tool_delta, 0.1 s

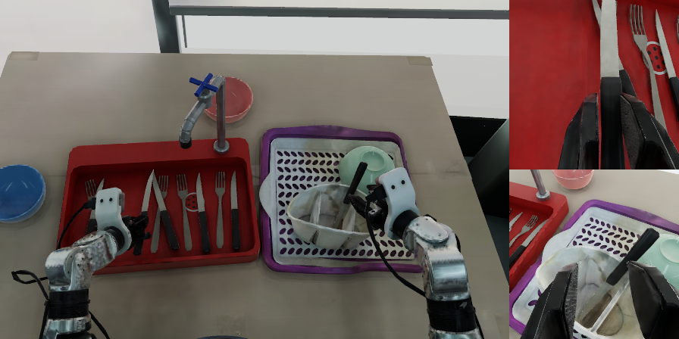R 232 684 377, -41 49 77, 88 1 47, 37. L -187 827 384, 28 67 69, 93 -37 -1, 16. Camera 885, 5 85 53, 100 -6 0

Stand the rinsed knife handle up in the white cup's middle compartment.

R516475492500517478501 L517526488480506483484
